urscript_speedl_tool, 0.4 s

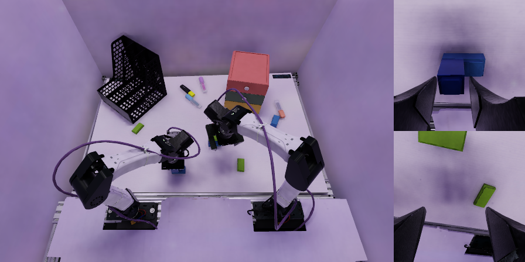R 96 823 427, -4 95 30, 97 -3 24, 82. L -122 902 363, -2 95 32, 100 2 2, 43. Camera 952, -2 86 52, 100 2 0

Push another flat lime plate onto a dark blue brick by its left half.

speedl(in_tool([-0.059, 0.044, 0.014, 0.25, -0.01, -0.67]), a=5) # right
rq_move(0) # right
speedl(in_tool([0.016, 0.002, -0.051, 0.00, 0.00, 0.00]), a=5) # left
rq_move(120) # left
